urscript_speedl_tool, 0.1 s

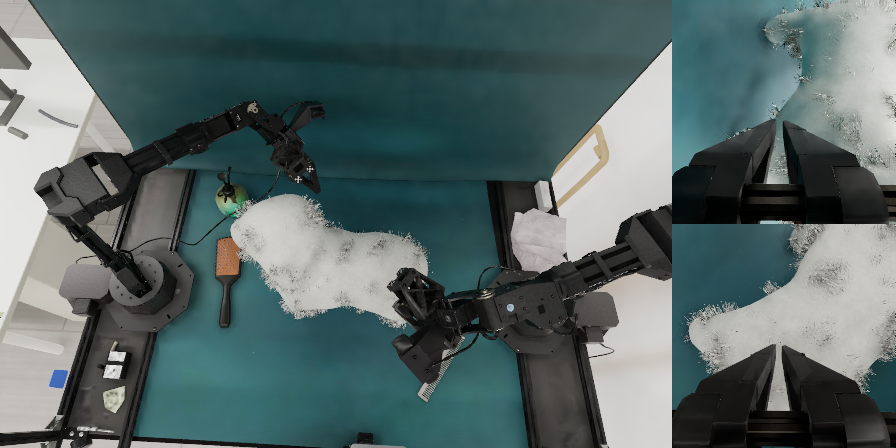R 126 731 176, -48 85 21, -64 -51 58, 0. L -29 752 443, 61 69 -39, 27 -64 -72, 0. Camera 1010, 2 90 43, 100 -2 0

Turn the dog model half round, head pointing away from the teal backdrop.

speedl(in_tool([0.086, -0.127, 0.196, -0.07, -0.57, -0.94]), a=5) # right
rq_move(255) # right
speedl(in_tool([-0.100, -0.147, 0.116, -0.80, -0.26, -0.87]), a=5) # left
rq_move(255) # left
